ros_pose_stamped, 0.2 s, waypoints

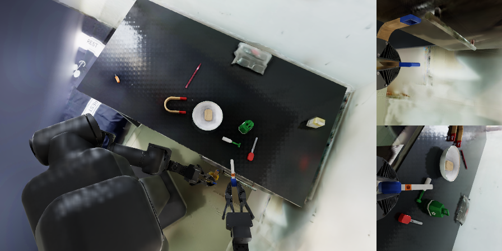R 342 -119 74, 47 78 -41, 88 -46 15, 17. L 297 -98 -197, 55 -70 -45, -78 -62 0, 6. Camera 228 19 808, 11 19 -98, 87 -49 0
right_pose: {position: {x: 0.3421, y: -0.1186, z: 0.0735}, orientation: {x: -0.697, y: -0.470, z: -0.492, w: 0.227}}
right_gripper: {position: 0.0174}
left_pose: {position: {x: 0.2971, y: -0.0979, z: -0.1975}, orientation: {x: 0.767, y: -0.369, z: 0.472, w: 0.230}}
left_gripper: {position: 0.0059}

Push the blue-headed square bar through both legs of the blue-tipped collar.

right_pose: {position: {x: 0.3062, y: -0.1342, z: 0.0632}, orientation: {x: -0.717, y: -0.452, z: -0.477, w: 0.235}}
right_gripper: {position: 0.0000}
left_pose: {position: {x: 0.3090, y: -0.1142, z: -0.1966}, orientation: {x: 0.765, y: -0.374, z: 0.472, w: 0.229}}
left_gripper: {position: 0.0000}
